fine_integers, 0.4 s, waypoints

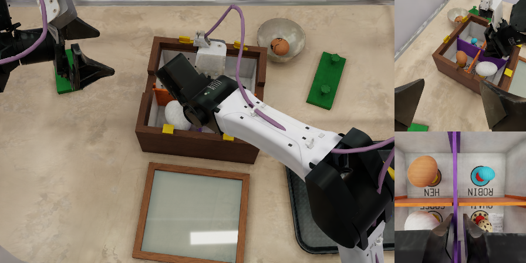R 397 -17 86, 64 -9 -76, -13 -99 1, 14. L 441 186 235, 38 -88 -28, -92 -40 0, 90. Camera 0 2 855, 40 0 -92, -1 -100 0
39710,-1688,8629,28931,-1845,10695,1405,44089,18640,23463,17525,-11503,13102,8982

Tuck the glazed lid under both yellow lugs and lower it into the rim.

39834,-1608,9209,28985,-1926,10960,1434,43415,18224,23348,17781,-11384,13170,4956
